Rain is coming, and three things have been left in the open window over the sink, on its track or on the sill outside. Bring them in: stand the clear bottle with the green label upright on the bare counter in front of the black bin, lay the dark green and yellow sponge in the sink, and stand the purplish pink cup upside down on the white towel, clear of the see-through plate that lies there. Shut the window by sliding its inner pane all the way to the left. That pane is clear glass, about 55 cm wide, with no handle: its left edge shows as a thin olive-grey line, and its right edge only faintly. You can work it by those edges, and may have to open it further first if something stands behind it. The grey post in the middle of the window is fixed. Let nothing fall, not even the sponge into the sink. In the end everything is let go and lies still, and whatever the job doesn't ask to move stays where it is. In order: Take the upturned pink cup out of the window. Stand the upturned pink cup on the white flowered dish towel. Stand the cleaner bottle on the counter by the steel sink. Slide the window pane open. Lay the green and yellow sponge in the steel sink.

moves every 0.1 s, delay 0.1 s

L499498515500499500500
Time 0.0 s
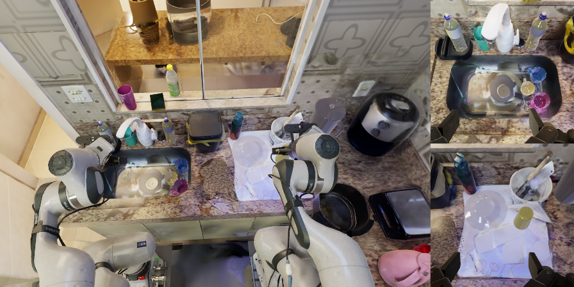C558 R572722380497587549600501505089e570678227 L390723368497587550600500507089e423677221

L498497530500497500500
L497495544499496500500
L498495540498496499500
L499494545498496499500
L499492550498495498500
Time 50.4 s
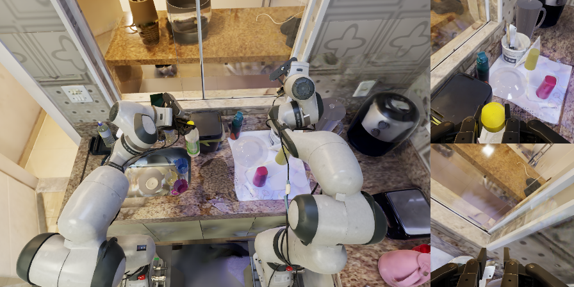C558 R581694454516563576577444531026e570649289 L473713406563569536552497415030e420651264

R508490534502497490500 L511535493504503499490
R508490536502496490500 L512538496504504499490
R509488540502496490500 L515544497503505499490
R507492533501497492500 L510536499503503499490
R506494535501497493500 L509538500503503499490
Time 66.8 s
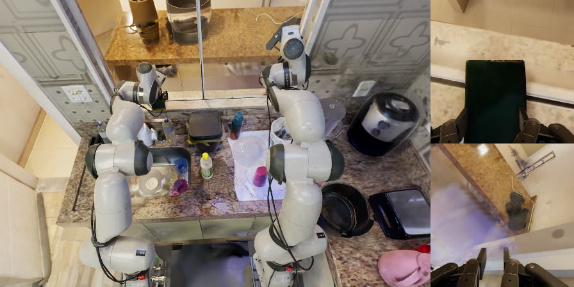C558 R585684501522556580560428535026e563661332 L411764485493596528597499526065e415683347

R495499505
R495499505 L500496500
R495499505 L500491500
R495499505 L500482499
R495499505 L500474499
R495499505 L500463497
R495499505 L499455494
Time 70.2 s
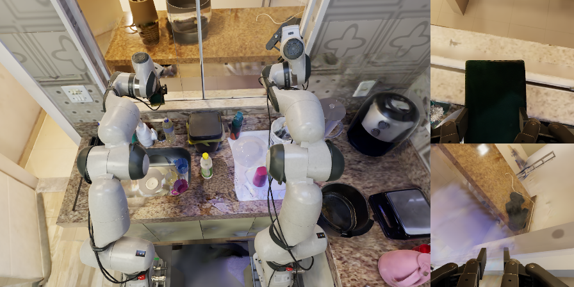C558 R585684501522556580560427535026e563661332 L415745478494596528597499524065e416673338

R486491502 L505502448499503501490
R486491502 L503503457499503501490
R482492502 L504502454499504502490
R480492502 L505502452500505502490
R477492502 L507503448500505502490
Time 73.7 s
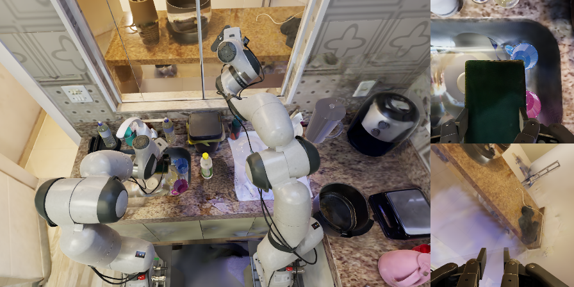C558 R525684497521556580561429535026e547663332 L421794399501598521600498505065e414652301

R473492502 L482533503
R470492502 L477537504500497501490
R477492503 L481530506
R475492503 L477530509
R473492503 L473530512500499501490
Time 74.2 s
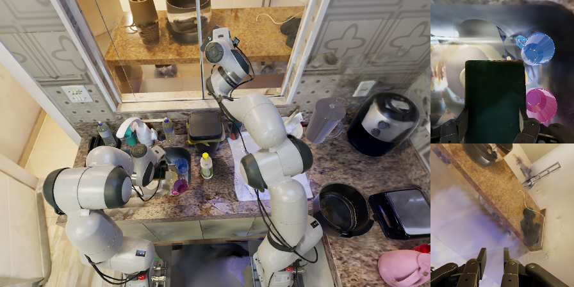C558 R514684496521556580561429534026e543665334 L415806396499598521600499508065e413655311

R471492502 L467532514
R478492503 L475525515
R477492503 L474527517500499500490
R477492503 L474528519
R476492503 L470531520500498499490
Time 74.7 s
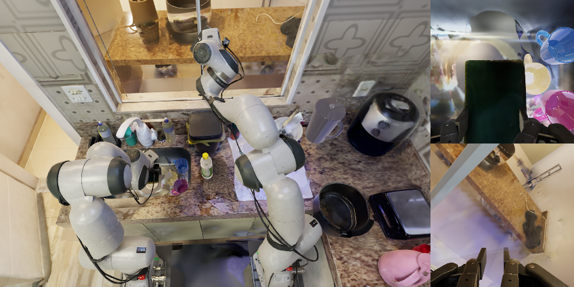C558 R504684496521556580561429535026e539668336 L403815395498598520599500510065e410659320

R483492503 L477527519
R486492503 L475529519
R490492503 L474530520501499499490
R492492504 L470533521501498499490
R497492504 L477528519
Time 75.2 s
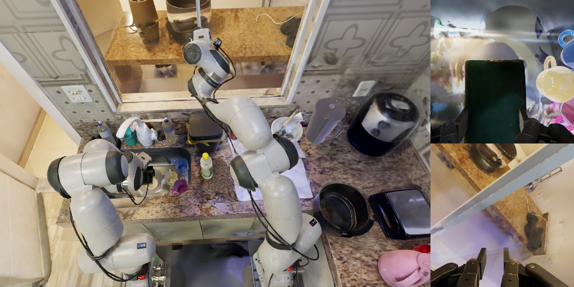C558 R495684495520556580561429535026e536671338 L392823396497598520599500513065e403665328

R498492504 L477531520
R495492504 L476534521
R493492504 L472537522501500499490
R493492504 L478532520
R492492504 L481536522
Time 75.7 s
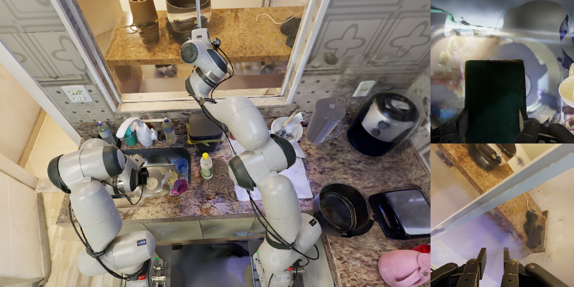C558 R495684495522557579561428534026e535672339 L381833398496598520599501516065e396672336

R491492504503498500500 L485541525501501499490
R490492504503498500500 L484546528
R490492504503498500500 L489539525
R490492504503498500500 L490542526
R490492504503498500500 L492543527
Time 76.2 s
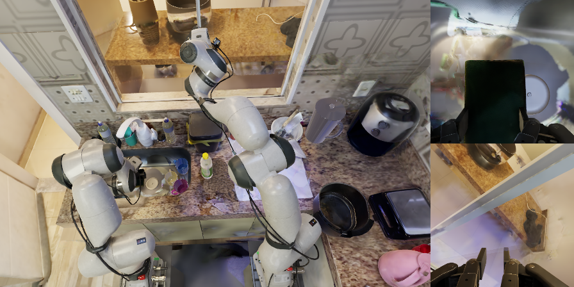C558 R495684495523557579561428534026e534673339 L374845401496598520598501518065e390684344

R490492504503497500500 L493542527
R490492504503497500500 L494540526
R490492504503497500500 L495533523
R490492504503497500500 L497529519
R490492504503497500500 L499525516
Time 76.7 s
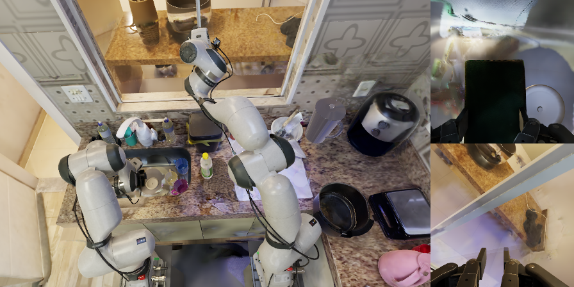C558 R495684495523557579561428534026e534673339 L371855405496598520598501517065e388693349

R490492504503497500500 L500523513
R490492504503497500500 L501520512
R490492504503497500500 L501519511
R490492504503497500500 L501518511
R490492504503497500500 L501517511
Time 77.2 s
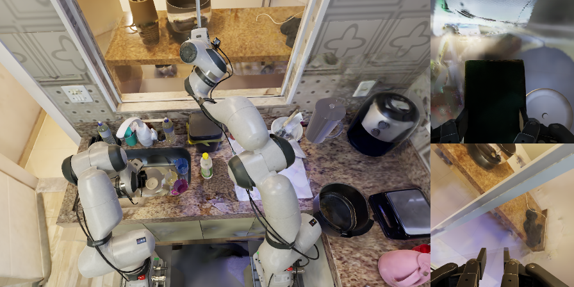C558 R495684495523557579561428534026e534673339 L371861406496598520598501517065e387698352

R490492504503497500500 L501516511
R490492504503497500500 L501516511
R490492504503497500500 L501514510
R490492504503497500500 L501511510
R490492504503497500500 L501510510
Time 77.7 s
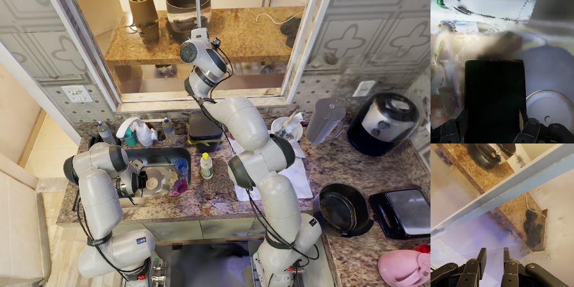C558 R495684495523557579561428534026e534673339 L371863406496598520598501517065e386701352

R490492504503497500500 L501508510
R490492504503497500500 L501508510
R490492504503497500500 L501508509
R490492504503497500500 L501508508
R490492504503497500500 L502506505
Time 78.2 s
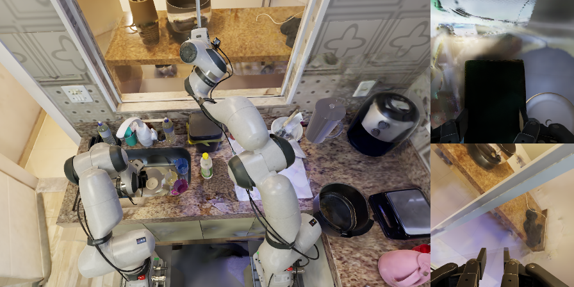C558 R495684495523557579561428534026e534673339 L371864408496598521599501516065e386702353

R490492504503497500500 L502504503
R490492504503497500500 L502501502
R490492504503497500500 L502499501
R490492504503497500500 L502499500
R490492504503497500500 L502499498
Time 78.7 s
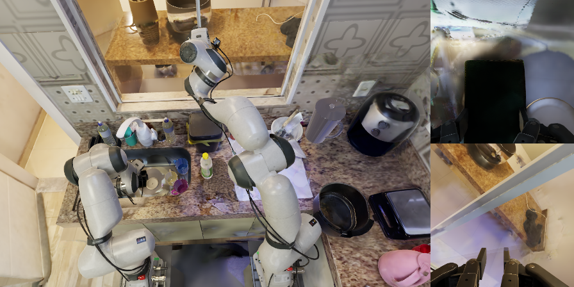C558 R495684495523557579561428534026e534673339 L371865409497598521599500515065e385704353

R490492504503497500500 L501499498
R490492504503497500500 L501499498
R490492504503497500500 L501499498
R490492504503497500500 L500499498
R490492504503497500500 L500499498
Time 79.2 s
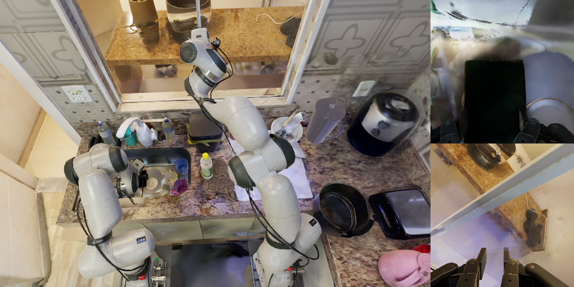C558 R495684495523557579561428534026e534673339 L371865409497598522599499516065e385704353

R490492504503497500500 L500499498
R494493497503497500500 L500499498499499500524
R499494491503497500500 L500498498499499500524
R503494484503497500540 L500497498499500500524
R507494476502497500540 L500496499499500500517
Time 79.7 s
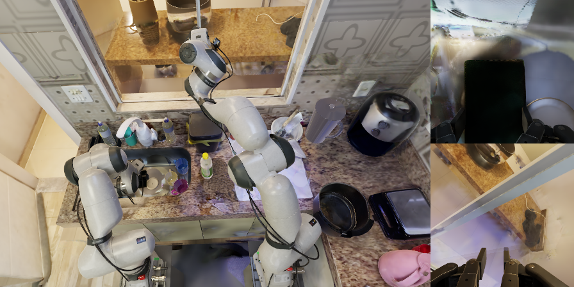C558 R495684495524556580561428533027e534672338 L371866409497598521599499517077e385704353

R511485464501497501540 L500493500500500500508
R517475454500498501540 L500489500
R522474453499499501540 L500488500
R531473448498500500535 L500474497
R537475444498501499526 L501461493
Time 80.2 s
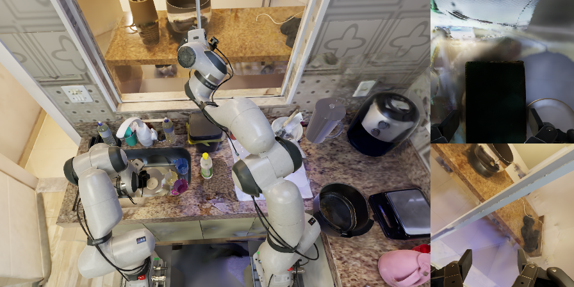C558 R492676487520553582560427533067e537665331 L371865409497598521599499517089e385702352

R535486454497502499517 L501450488500499500500
R532497465496503499509 L502443483501498500500
R529506476496503499500 L502446480
R526510484496503499500 L503447475501497500500
R525510487497503498500 L503447473502496500500
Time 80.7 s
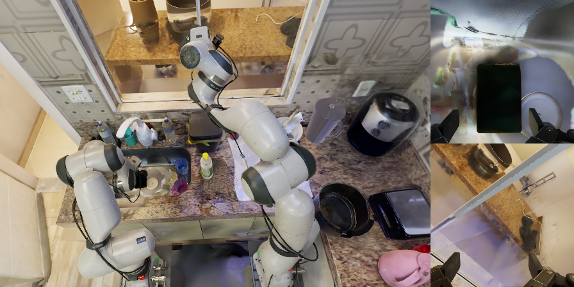C558 R495669477518553583560427533089e543658322 L371850408496597522598500518089e387690347

R524508488497503498500 L503446472503495500500
R522506489497503499500 L502456478503496500500
R517506491498502499500 L501454479503496501500
R510507494 L501453479504496501500
R504507497 L501450479504495501500
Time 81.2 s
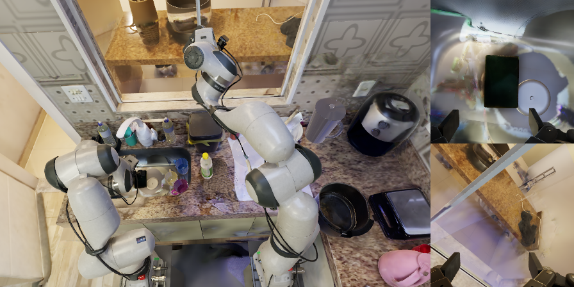C558 R501670474521554581560427532089e546657319 L372835400495597524598500522089e390676337

R499506500 L500456481504496501500
R497503502 L500459482504496501500
R497500503 L499463484504496501500
R497498503 L500467486503496501500
R498498503 L500471488503496500500
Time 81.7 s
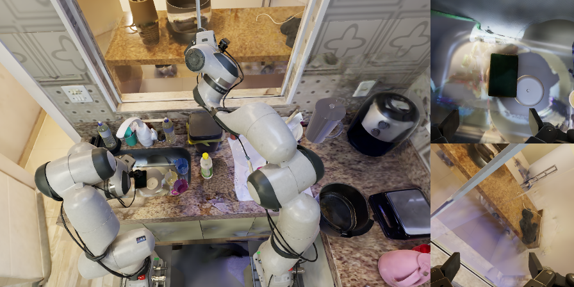C558 R502672474522555581560427533089e546656318 L372823395493596527597500525089e393667328

R498498503 L499474490503497500500
R499498503 L499478491502497500500
R499498503 L498481492502497501500
R499498503 L499482494
R499498503 L499483495
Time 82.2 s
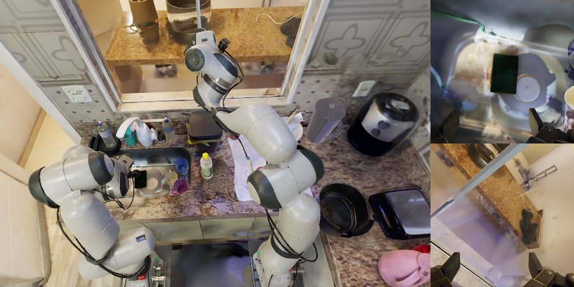C558 R501672473522555581560427533089e546656318 L372817392493596529596499527089e395662322

R499498503 L499483495
R499498503 L499485496
R499499503 L499487497
R499500503 L498490498
R499500503 L498491499
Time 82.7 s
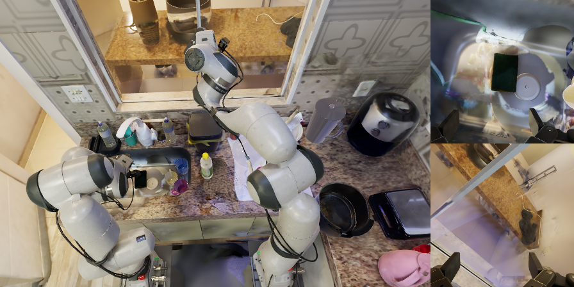C558 R501671474522554581560427533089e546656318 L373814391492595529596500527089e396660318

L498492499
L498493499
L499493500
L500495500
L501497500
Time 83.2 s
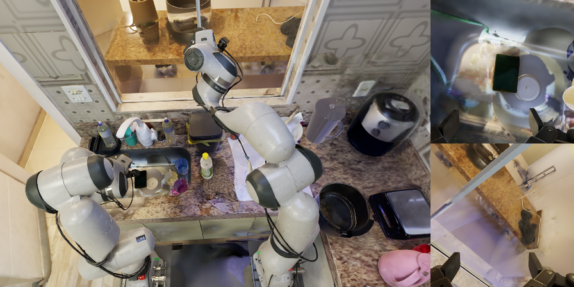C558 R501671475522554581560427533089e546657319 L372813390491595529596499529089e397659317

hold
hold
hold
hold
hold
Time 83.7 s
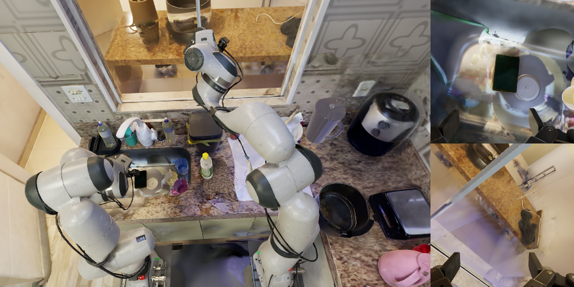C558 R501671475522554581560427532089e546657319 L372812390491595530596500529089e397659316

hold
hold
hold
hold
hold
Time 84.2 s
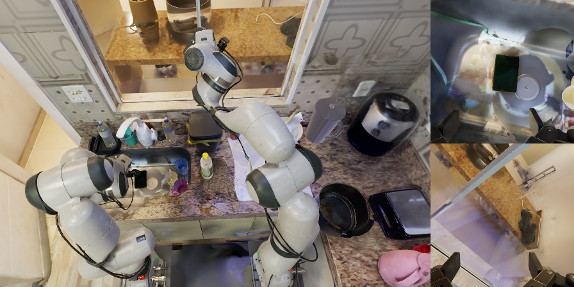C558 R501671475522554581560427532089e546657319 L372812390491595530596500529089e397659316

hold
hold
hold
hold
hold
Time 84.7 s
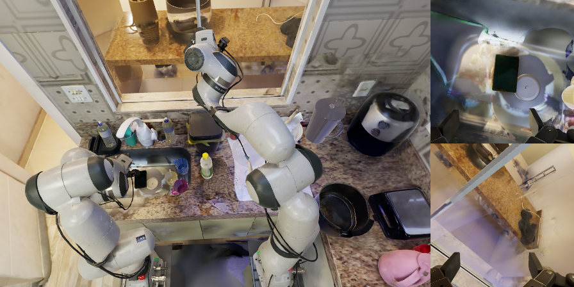C558 R501671475522554581560427532089e546657319 L372812390491595530596500529089e397659316

hold
hold
hold
hold
hold
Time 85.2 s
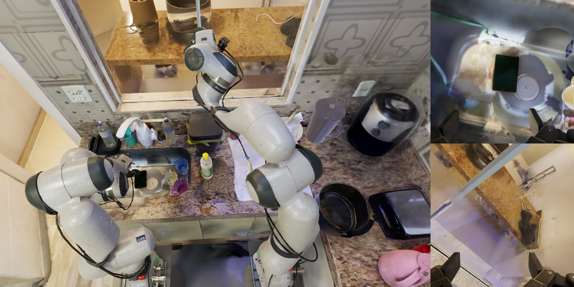C558 R501671475522554581560427532089e546657319 L372812390491595530596500529089e397659316

done
